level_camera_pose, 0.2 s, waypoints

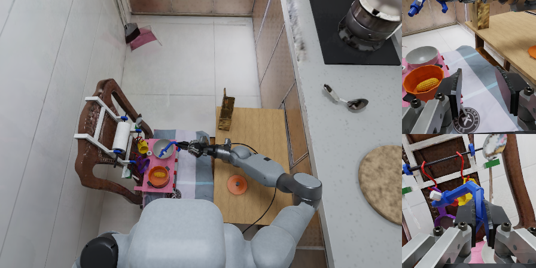R -101 1118 445, -98 0 19, 19 29 94, 12. L -146 1142 161, 40 34 85, 91 0 -42, 35. Camera 1420, 1 91 41, 100 -1 0
R475779361402500519519529594012 L463785290540534585591500458035

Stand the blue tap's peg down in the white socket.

R471782363402506520520513597000
